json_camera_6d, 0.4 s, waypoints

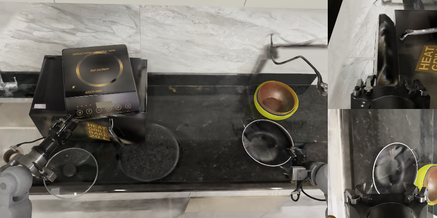R 465 204 1179, -9 0 100, 1 -100 0, 86. L -315 23 1113, 53 -70 49, -5 55 84, 53. Camera 1250, 5 -53 -85
{"right": {"position": [0.465, 0.204, 1.179], "rotation": [-0.996, -0.012, -0.093, 0.012, -1.000, 0.002], "gripper": 0.086}, "left": {"position": [-0.315, 0.023, 1.113], "rotation": [0.847, 0.466, -0.254, -0.050, 0.547, 0.836], "gripper": 0.053}}

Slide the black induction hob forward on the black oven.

{"right": {"position": [0.465, 0.204, 1.180], "rotation": [-0.996, -0.012, -0.093, 0.012, -1.000, 0.003], "gripper": 0.088}, "left": {"position": [-0.302, 0.027, 1.097], "rotation": [0.845, 0.475, -0.248, -0.049, 0.529, 0.847], "gripper": 0.032}}
